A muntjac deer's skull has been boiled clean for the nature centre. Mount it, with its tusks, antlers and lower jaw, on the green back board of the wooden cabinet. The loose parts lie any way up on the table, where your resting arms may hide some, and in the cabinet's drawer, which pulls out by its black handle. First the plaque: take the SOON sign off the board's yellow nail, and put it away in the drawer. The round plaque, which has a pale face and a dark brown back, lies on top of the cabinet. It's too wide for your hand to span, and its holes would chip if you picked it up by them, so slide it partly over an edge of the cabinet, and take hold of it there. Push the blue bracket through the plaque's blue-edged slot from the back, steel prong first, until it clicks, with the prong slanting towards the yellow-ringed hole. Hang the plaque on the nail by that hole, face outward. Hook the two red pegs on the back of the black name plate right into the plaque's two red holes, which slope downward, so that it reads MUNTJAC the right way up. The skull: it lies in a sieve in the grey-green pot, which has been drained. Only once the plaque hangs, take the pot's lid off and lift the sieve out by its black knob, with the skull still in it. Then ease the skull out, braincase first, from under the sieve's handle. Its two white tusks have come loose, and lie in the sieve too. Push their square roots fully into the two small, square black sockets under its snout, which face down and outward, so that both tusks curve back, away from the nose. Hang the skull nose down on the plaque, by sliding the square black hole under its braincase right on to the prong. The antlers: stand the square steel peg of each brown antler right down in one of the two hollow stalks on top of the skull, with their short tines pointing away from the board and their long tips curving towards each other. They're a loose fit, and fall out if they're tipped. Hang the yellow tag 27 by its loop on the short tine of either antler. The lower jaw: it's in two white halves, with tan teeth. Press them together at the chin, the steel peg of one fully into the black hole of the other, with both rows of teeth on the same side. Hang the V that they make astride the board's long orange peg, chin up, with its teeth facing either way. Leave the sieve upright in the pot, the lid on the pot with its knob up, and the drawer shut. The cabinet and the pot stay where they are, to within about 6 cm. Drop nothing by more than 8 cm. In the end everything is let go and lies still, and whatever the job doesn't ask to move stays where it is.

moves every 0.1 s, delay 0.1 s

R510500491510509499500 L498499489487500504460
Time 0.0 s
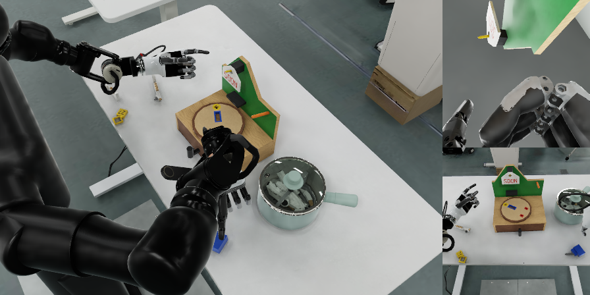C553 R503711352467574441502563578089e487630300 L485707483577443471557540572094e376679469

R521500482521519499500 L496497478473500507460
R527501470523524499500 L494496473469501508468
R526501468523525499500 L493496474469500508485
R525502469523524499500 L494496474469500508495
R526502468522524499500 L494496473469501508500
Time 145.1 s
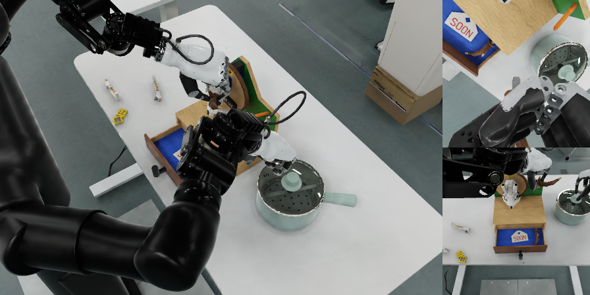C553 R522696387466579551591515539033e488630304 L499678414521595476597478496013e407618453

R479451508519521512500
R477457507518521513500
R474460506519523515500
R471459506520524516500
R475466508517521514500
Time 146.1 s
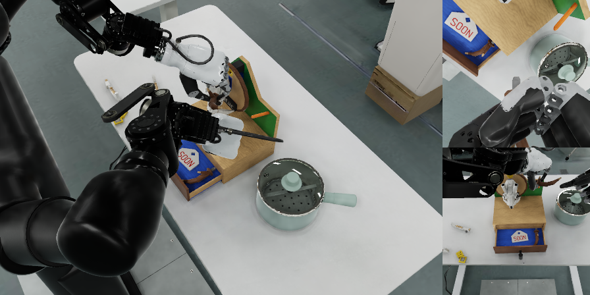C553 R499671397490528595585553493033e474606301 L499678414521595476597478496013e407618453

R502497502
R502498501
R501498501
R501498500
R501498500
R501498500
R502498500
R502498501
R502498501
R501498500
R501498500
R501498500
R502498500
R502498500
R501498500
R502498500
R502498500
R502498500
R502498500
R502498500
R501498501
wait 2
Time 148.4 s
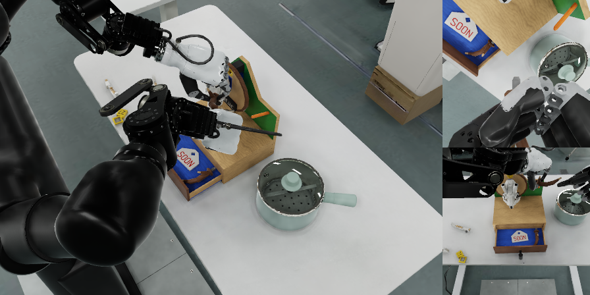C553 R499671398490528595586551494033e474604304 L499678414521595476597478496013e407618453

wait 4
R499502509
R498505519
R497508518
R498508514e494490522
R499504508499499500470e493490514
R497497505500497499470
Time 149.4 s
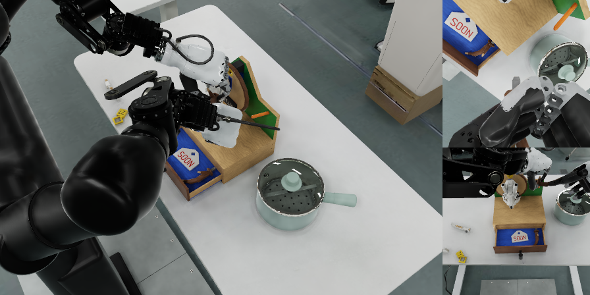C553 R499673405491528595585552493022e474602311 L499678414521595476597478496013e407618453

R499499501500499500494
R499499501500499500494
R499499501501499500494
hold
hold
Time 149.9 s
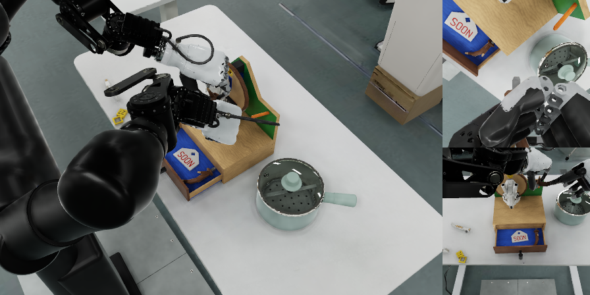C553 R499673405490529595586551494011e473602312 L499678414521595476597478496013e407618453

hold
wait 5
L500500500500500500520
L500500500500500500520
L500500500500500500509
R501502498
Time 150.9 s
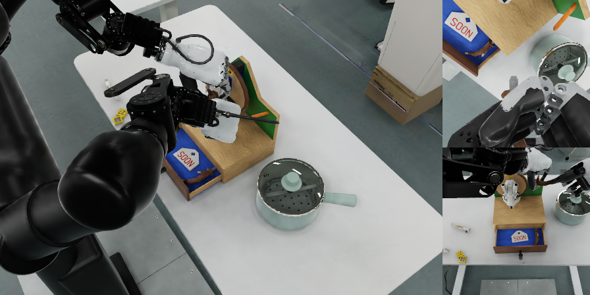C553 R498672406489527595586551496011e473602312 L499678414521595476597478496020e407617453

R501502498
R501501499
R501501499 L498488503
R501501498 L495475507499500500500
R501501499 L492471508492495500506
R501501499e491490507 L489476507487491501506
R501502499e489489508 L486481507480487503500e480487508
